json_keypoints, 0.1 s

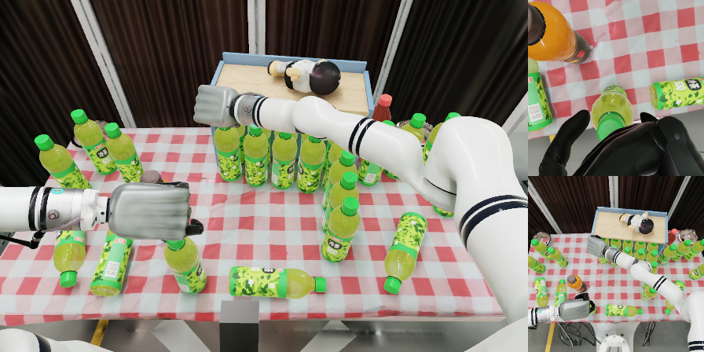R 555 108 212, 23 -4 -97, 18 98 0, 29, tips -33 98 110, -52 121 132, -44 85 76, -55 85 59, -71 83 44. L 272 150 231, 22 -2 -98, -12 -99 0, 46, tips 30 93 118, 50 129 136, 51 84 90, 60 82 69, 72 87 49. Camera -20 -15 704, 64 3 -76, 5 -100 0
{"right": {"points": [527.5, 113.1, 328.6, 550.9, 84.4, 211.9, 559.8, 132.4, 212.0], "thumb": [-33.3, 97.6, 109.8], "index": [-51.9, 121.4, 132.1], "middle": [-44.2, 85.1, 76.3], "ring": [-54.9, 85.2, 59.5], "little": [-71.4, 82.9, 43.8]}, "left": {"points": [245.1, 152.6, 348.3, 267.7, 116.9, 231.2, 275.5, 182.5, 231.4], "thumb": [30.4, 92.5, 118.0], "index": [49.7, 129.4, 135.7], "middle": [50.9, 84.4, 90.4], "ring": [59.9, 81.9, 68.6], "little": [71.7, 86.7, 49.1]}}

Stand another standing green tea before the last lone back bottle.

{"right": {"points": [531.2, 109.8, 319.7, 554.9, 96.4, 202.4, 558.5, 116.1, 202.6], "thumb": [-33.3, 97.5, 110.0], "index": [-51.9, 121.2, 132.1]}, "left": {"points": [227.2, 159.1, 334.3, 248.7, 119.8, 217.2, 258.3, 191.5, 217.3], "index": [49.7, 129.3, 135.6]}}
